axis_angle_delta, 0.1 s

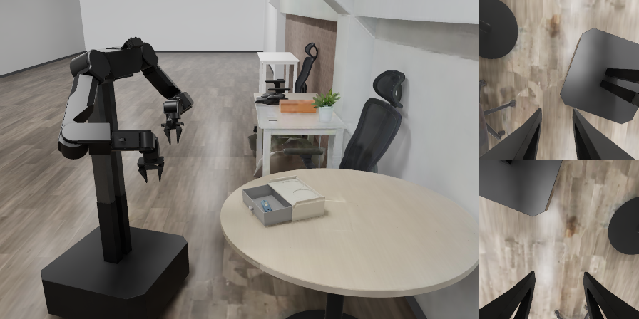R 394 -242 117, -1 11 -99, 93 37 3, 51. L 336 74 180, 16 -28 -95, -95 -31 -7, 34. Base. Camera 1239 -1673 799, -29 89 -34, 95 31 0

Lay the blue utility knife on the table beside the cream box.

right position: 0.0 0.0 0.0; rotation: 0.45 -0.28 0.84 0.1; gripper: 5.2
left position: 0.0 0.0 0.0; rotation: -0.32 0.94 0.12 0.1; gripper: 3.4
base: 1.0 0.0 0.2
